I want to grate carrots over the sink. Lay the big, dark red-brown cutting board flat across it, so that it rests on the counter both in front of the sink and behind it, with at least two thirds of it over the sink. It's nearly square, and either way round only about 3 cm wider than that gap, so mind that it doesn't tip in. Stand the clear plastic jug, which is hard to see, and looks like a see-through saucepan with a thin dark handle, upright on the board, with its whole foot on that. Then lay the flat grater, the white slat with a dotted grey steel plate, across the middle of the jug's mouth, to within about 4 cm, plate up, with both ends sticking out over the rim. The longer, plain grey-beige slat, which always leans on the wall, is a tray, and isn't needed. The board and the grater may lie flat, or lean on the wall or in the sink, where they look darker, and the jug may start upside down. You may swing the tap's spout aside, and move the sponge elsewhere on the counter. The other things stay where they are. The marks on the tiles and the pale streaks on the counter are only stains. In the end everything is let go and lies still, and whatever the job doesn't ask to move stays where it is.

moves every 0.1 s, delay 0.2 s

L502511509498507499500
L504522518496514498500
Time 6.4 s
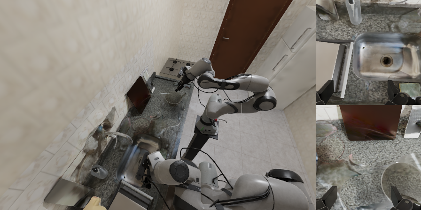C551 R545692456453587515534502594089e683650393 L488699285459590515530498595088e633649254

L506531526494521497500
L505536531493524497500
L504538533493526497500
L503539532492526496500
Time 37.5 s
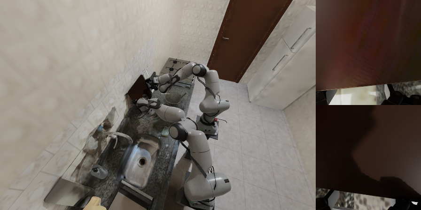C551 R465750532421556524447417517084e599661481 L438752453424555534552583480080e547676343

R476496432496490502500 L542477548509511499500
R475497432496490502500 L540478548509511499500
R475497433496490503500 L540479549509511500500
R474498434496490503500 L540479549509511500500
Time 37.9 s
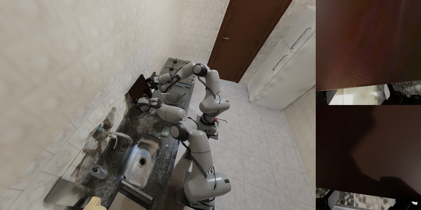C551 R466749532421556524447417517084e600660480 L439750453424556534552583480080e548674343

R480491432496490503500 L545472548509511500500
R480491433496490503500 L545471548509511500500
R479491433496490503500 L545472549509511500500
R483487431496490503500 L548467547509511500500
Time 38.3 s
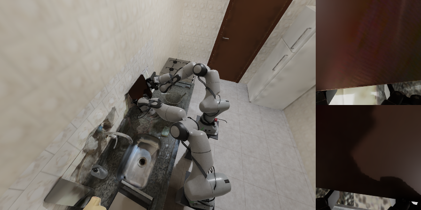C551 R466749532421556524447417517084e600660480 L439750452424556534552583481080e548674343

R481489431496490503500 L546470547509511500500
R480491431496490502500 L544472547508511499500
R478494432496490502500 L542475548508511499500
R476496432496490502500 L540478548508511499500
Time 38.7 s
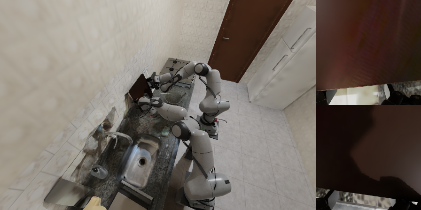C551 R468746531420555524447417516084e603658480 L441747452424555534552583481080e550671342

R475498433496490502500 L540479549508511499500
R475498434496490503500 L540479550508511499500
R475498434496490503500 L540478550508511500500
R475498435496490503500 L540478551508511500500
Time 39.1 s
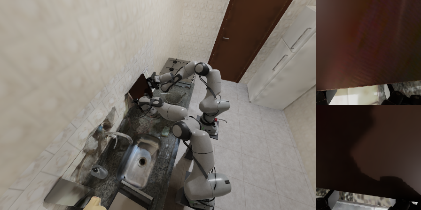C551 R468746531420556524447417516084e603656479 L441747451424555534552583481080e551670342

R479504422494490497500 L543483538507511494500
R478504422494490497500 L543483538507511494500
R478503424494491497500 L542482540507511495500
R477500429495492499500 L541478546508512496500
R480507421493492494500 L543483537506512492500
R479508423493492494500 L543483539506512492500
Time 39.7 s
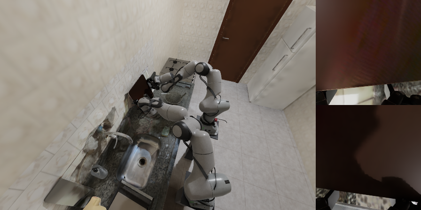C551 R469747528422558522445418517084e603655478 L442748449425558533554582481080e551668341

R478507425493492495500 L541482541507512494500
R476502430494493498500 L538477546508512496500
R480507422493493494500 L541482538506511493500
R481509425493493494500 L542483541507511493500
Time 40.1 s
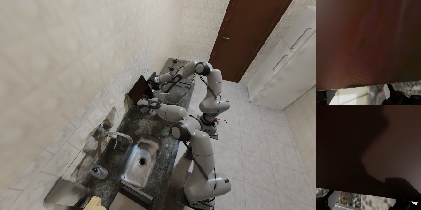C551 R470748524425562521440422518084e602651474 L443750445428562532559578479080e549664339

R479507426493493496500 L539482542507511494500
R477503430494493498500 L537478547508511497500
R481508423492494494500 L539482539506510493500
R481509425492493494500 L540483541507510493500
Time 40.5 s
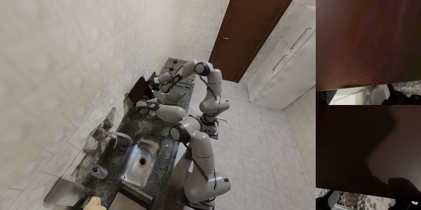C551 R471749521428566520437425519084e600649471 L444751442432566531562575478080e548661336

R479507427493493496500 L538481542507510494500
R477503431494494498500 L535477547508510497500
R481508422492494494500 L538482538507510493500
R481509424492494494500 L538482539507509493500
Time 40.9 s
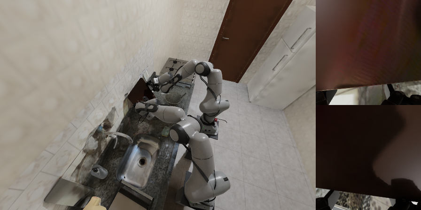C551 R472750518431570519433428520084e599646469 L445752439435570530566572477080e546659334

R479507426493494496500 L536481541507509495500
R477504431494494498500 L534477547508509497500
R482509423492495494500 L536482538507509493500
R482509425492495494500 L537482540507509493500
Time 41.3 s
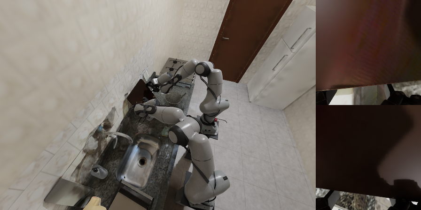C551 R473751515434573518430432521084e598644466 L446754436438573529569568476080e544657331

R480507427493495496500 L534481542508509495500
R477503432494495498500 L532477547509509497500
R482508424492495494500 L535482538507508493500
R482509426492495494500 L535482540507508494500
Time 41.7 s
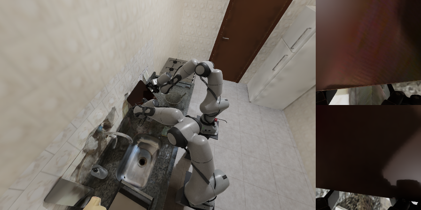C551 R474753512438577517427436522084e597642463 L447755432442576528572564474080e543654329

R480507428492495496500 L533481542508508495500
R482509421492496493500 L533483534507508492500
R482509425492496494500 L534482538507508493500
R481507428493496495500 L532480542508508495500
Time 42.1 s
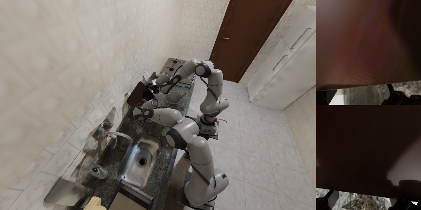C551 R475754508442580515423440523084e596640460 L449756429446580527576560473080e541653326

R483508421492496493500 L532483534507507492500
R483508426492496494500 L533482538507507494500
R482507430493496496500 L531481542508507495500
R484509423492497493500 L531483535507507493500
